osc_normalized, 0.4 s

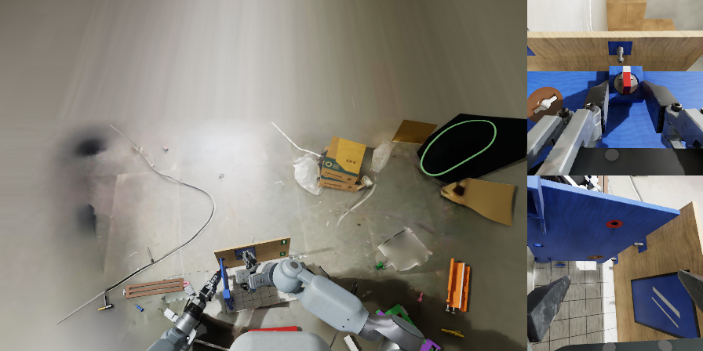R 404 130 223, 26 58 -77, 89 16 42, 101. L 417 203 154, 85 -53 1, 0 1 100, 32. Camera 41 14 1564, 50 2 -87, 1 -100 -2

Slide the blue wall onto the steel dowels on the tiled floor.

[0.000, 0.000, 0.000, 0.000, 0.000, 0.000, -1.00, -0.004, 0.000, -0.011, 0.000, 0.000, 0.000, 1.00]
